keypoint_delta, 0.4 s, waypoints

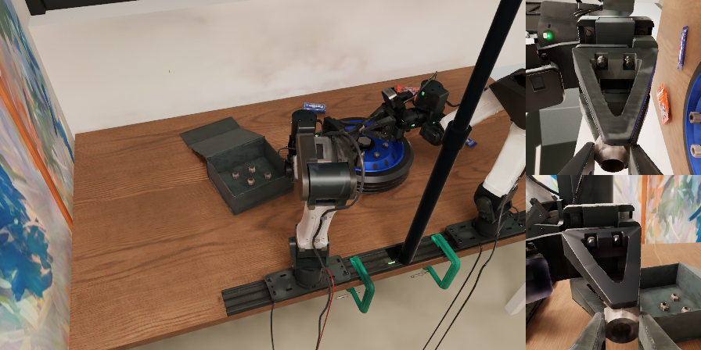R 263 681 862, -95 0 -31, -31 3 95, 20. L 243 679 853, 88 1 48, 0 100 -3, 20. Camera 912, 0 70 71, 100 0 0

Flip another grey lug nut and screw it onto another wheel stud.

R505500500497501510502500499 L493500493497520505496480508
